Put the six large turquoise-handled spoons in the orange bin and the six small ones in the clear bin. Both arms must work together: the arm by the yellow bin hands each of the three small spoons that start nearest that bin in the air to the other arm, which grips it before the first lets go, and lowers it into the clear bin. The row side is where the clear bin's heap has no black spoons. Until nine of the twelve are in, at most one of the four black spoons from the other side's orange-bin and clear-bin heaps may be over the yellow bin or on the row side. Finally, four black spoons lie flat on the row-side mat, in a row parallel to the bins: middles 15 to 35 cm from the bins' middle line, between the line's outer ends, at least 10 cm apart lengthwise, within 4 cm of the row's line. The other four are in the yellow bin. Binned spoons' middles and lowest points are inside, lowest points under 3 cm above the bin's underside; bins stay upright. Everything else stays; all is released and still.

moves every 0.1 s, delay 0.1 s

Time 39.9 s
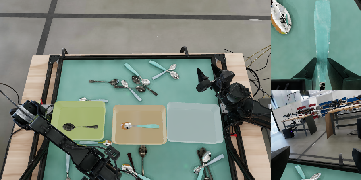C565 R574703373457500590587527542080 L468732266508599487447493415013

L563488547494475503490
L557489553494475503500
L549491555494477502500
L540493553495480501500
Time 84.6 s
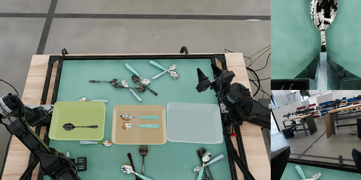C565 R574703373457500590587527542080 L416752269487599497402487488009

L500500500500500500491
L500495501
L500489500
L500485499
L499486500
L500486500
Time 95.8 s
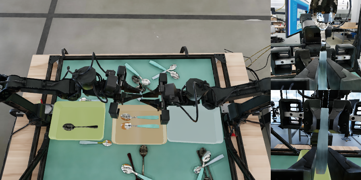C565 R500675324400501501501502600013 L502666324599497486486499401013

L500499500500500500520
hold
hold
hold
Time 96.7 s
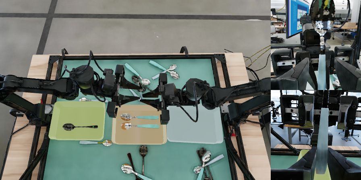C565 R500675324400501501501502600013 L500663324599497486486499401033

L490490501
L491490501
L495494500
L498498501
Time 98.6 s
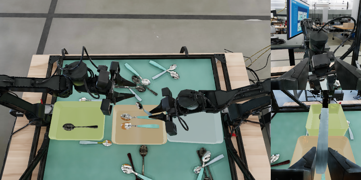C565 R513707315414550492498511599013 L497659325599497486486499401033

R540548489498498474490
R545546491499499473490
R550542493500500473490
R553538495500500473490
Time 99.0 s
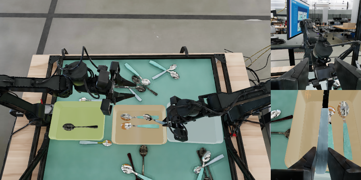C565 R531724311438578490501513599013 L497659325599497486486499401033

R554533497501500474490
R554528499502501475490
R554522501503501477490
R551517503503501478490
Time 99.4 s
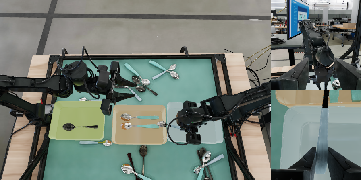C565 R553735310469595493506510599013 L497659325599497486486499401033

R547513505503501480490
R542509505503501483490
R536506505504500485490
R529503504503500488490
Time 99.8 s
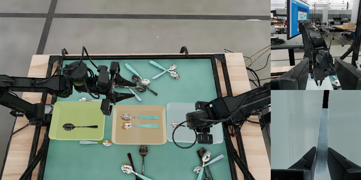C565 R570738312493600498509503600013 L497659325599497486486499401033

R521501504502501492490
R513501502501501495490
R505501501
hold
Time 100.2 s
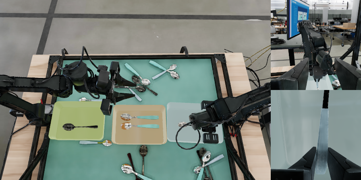C565 R576739313501600500510500600013 L497659325599497486486499401033

hold
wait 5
R499509499
R497529499
R498543499
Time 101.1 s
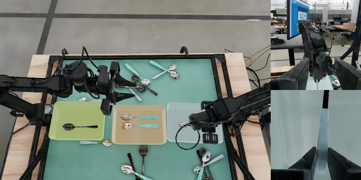C565 R576744313501600500509500600013 L497659325599497486486499401033

R501537500
R501517500
R497507499
R503505500
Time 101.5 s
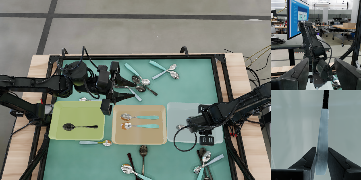C565 R576751313499600499510501600013 L497659325599497486486499401033

R502504501
R501503501
R501503501
R501503500
R501503500
R501503501
R501504501
R501504501
R502504501
R501503500
R501503500
R501503501
R502504501501500500521
R501504500501500500521
R502503500500500499518
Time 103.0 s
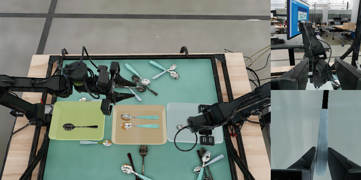C565 R576751315499600503510497599028 L497659325599497486486499401033

R501504497499500499505
R500504496
R501504497
R501504497
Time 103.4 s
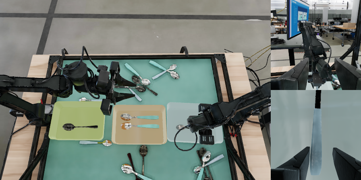C565 R576751315500600503511497599032 L497659325599497486486499401033

R500500500500500500500
R500500500500500500500
hold
R495499497
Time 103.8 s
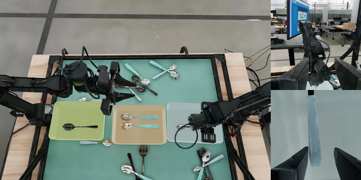C565 R581750318507600506513493599033 L497659325599497486486499401033

R492499496499499504500
R495499497
hold
hold
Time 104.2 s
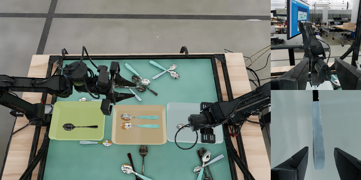C565 R579750317503600505511494599033 L497659325599497486486499401033

hold
hold
L501502501501500501500
L502509503501499503500
L504518508502498507500
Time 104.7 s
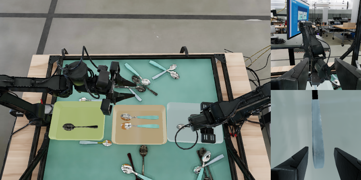C565 R579750317503600505511494599033 L497660325599499486486499401033

L506528513502497512500
L506535517503496515500
L504543520504496518500
L501549522504496521500
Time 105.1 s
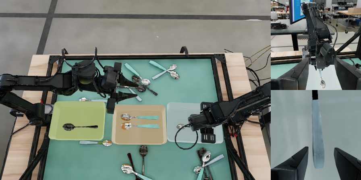C565 R579750317503600505512494599033 L499674331598519491490501400033

L496553523504496523500
L491556524503496525500
L485558525503497527500
L479557524502497528500
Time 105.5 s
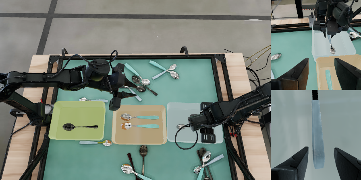C565 R579750317503600505512494599033 L495697341585552497495503400033

L472555522501498528500
L467552519499499528500
L463548516498500529500
L459542513497501528500
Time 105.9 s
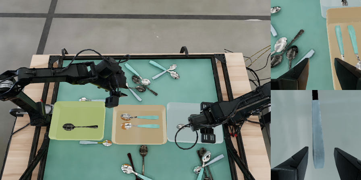C565 R579750317503600505512494599033 L482718348559581498495500400033

L457536509496502526500
L457530507495502525500
L459523504494502523500
L461517502494502521500
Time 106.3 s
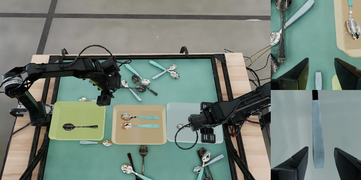C565 R578750317503600505512494599033 L464730351527596491494492401033

L465512501494502518500
L470508500494502515500
L476505499494502512500
L483503499496501509500
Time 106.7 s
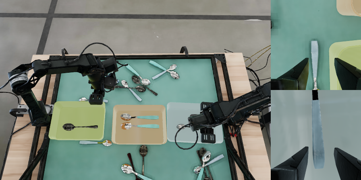C565 R578750317503600505512494599033 L452733351505598482494482402033

L491501499498501505500
L497500500
hold
hold
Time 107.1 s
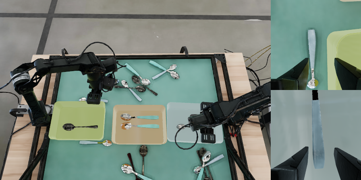C565 R578750317503600505512494599033 L449734351500598480494480402033

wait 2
L500506500499500500500
L500512500
L499512500498500500500
L499511501
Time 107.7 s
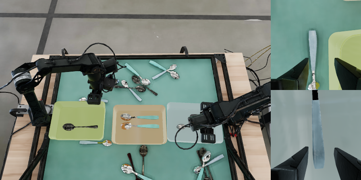C565 R578750317503600505512494599033 L449737351501598479494479402033

L499512501498500500500
L499510500
L500508500498500500500
L499509500
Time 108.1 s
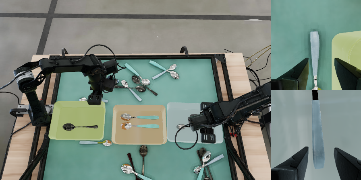C565 R578750317503600505512494599033 L449741351500597477494477403033

L499509500498500500500
L499508500498500501500
L500507500
L500507500498500500500
